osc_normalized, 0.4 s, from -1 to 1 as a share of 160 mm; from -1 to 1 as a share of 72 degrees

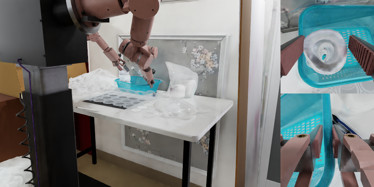R 647 -46 65, 69 21 -69, -21 -85 -47, 13. L 680 182 138, 60 -27 -75, -29 -95 11, 65. Camera -573 -794 358, 80 55 -24, 56 -83 -1

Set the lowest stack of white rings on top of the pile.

[0.000, 0.000, 0.000, 0.000, 0.000, 0.000, 1.00, -0.022, -0.021, 0.035, -0.002, 0.001, -0.002, -0.67]
